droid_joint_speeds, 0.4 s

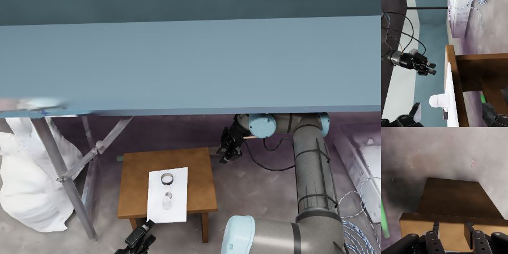R joints 64 -78 78 -79 -65 -113, 588 -257 345, 5 46 -89, -99 10 0, 40. L joints 60 -79 152 -249 -113 -86, 403 43 307, 61 -79 -6, 0 8 -100, 88. Camera -109 38 1233, 69 -18 -70, -28 -96 -3

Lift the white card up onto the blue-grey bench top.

[0.00, 0.00, 0.00, 0.00, 0.00, 0.00, 0.55, -0.03, 0.06, 0.00, -0.09, 0.03, -0.05, 0.00]
